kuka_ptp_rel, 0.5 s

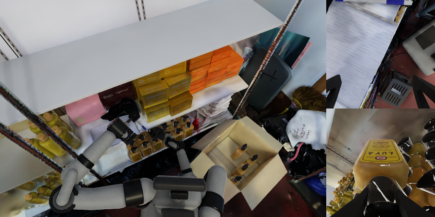R joints 19 -4 -26 -110 28 40 -20, 447 178 265, 48 87 -9, 54 -37 -76, 26. L joints -90 98 -54 -141 75 82 -25, 277 264 552, 28 1 -96, -61 -77 -19, 89. Camera -130 47 1441, 54 3 -84, 5 -100 0

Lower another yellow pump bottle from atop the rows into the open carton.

R: PTP_REL {A1 0.06, A2 -0.06, A3 -0.05, A4 -0.11, A5 -0.04, A6 -0.04, A7 0.27}
R: GRIP(0.0)
